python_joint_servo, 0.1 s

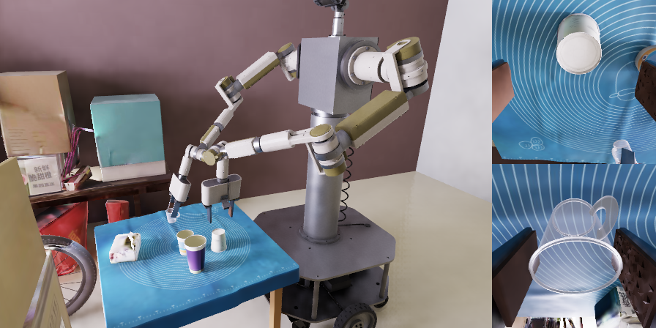R joints -35 86 -38 -126 -44 41, 661 -199 70, 34 6 -94, -13 99 1, 49. L joints 27 85 -52 104 -63 33, 502 52 154, 2 -19 -98, 99 17 -2, 83. Camera 787 1149 783, -32 -88 -34, -94 34 0
right.servo_j([-0.617, 1.505, -0.656, -2.199, -0.776, 0.714])
right.gripper.move(0.049)
left.servo_j([0.476, 1.483, -0.908, 1.814, -1.100, 0.572])
left.gripper.move(0.083)

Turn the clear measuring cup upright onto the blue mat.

right.servo_j([-0.639, 1.547, -0.572, -2.188, -0.734, 0.677])
right.gripper.move(0.042)
left.servo_j([0.494, 1.500, -0.880, 1.842, -1.087, 0.560])
left.gripper.move(0.084)
